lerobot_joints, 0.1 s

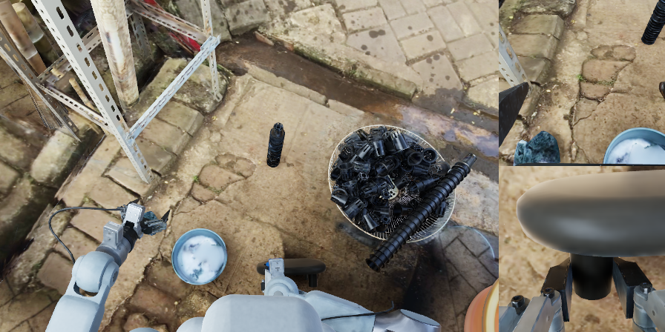R joints -50 56 -44 110 94 -20 73, 233 -64 101, 21 2 -98, 10 -100 0, 31. L joints 105 -44 -55 -127 -47 35 7, 415 316 379, 77 -25 -58, -29 -96 2, 101. Camera 68 22 1519, 39 1 -92, 4 -100 1
{"right_j1.pos": -49.6, "right_j2.pos": 55.7, "right_j3.pos": -43.9, "right_j4.pos": 109.6, "right_j5.pos": 93.9, "right_j6.pos": -20.1, "right_j7.pos": 73.3, "right_grip.pos": 31, "left_j1.pos": 104.6, "left_j2.pos": -43.7, "left_j3.pos": -55.3, "left_j4.pos": -126.9, "left_j5.pos": -46.7, "left_j6.pos": 35.3, "left_j7.pos": 7.4, "left_grip.pos": 100}

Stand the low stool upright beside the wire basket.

{"right_j1.pos": -49.1, "right_j2.pos": 55.0, "right_j3.pos": -43.0, "right_j4.pos": 113.4, "right_j5.pos": 96.0, "right_j6.pos": -20.7, "right_j7.pos": 76.8, "right_grip.pos": 0, "left_j1.pos": 104.6, "left_j2.pos": -43.7, "left_j3.pos": -55.3, "left_j4.pos": -126.9, "left_j5.pos": -46.7, "left_j6.pos": 35.3, "left_j7.pos": 7.4, "left_grip.pos": 100}
